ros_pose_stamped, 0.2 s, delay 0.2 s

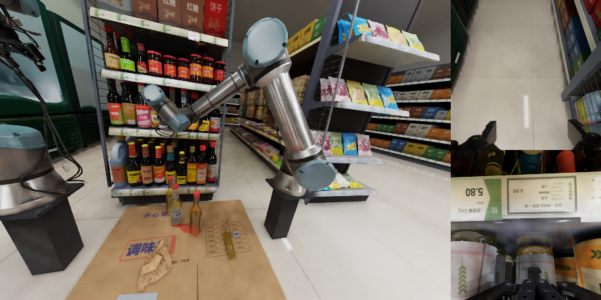R 382 119 533, 91 -6 -42, 6 100 0, 0. L 369 713 717, 48 0 -88, 0 -100 0, 88. Camera -461 -25 641, 92 -23 -31, -21 -97 10
right_pose: {position: {x: 0.3823, y: 0.1191, z: 0.5327}, orientation: {x: 0.025, y: 0.842, z: -0.018, w: 0.539}}
right_gripper: {position: 0.0000}
left_pose: {position: {x: 0.3692, y: 0.7126, z: 0.7174}, orientation: {x: 0.969, y: 0.000, z: 0.248, w: 0.001}}
left_gripper: {position: 0.0876}

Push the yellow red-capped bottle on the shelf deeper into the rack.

right_pose: {position: {x: 0.3666, y: 0.1192, z: 0.5313}, orientation: {x: 0.025, y: 0.842, z: -0.018, w: 0.538}}
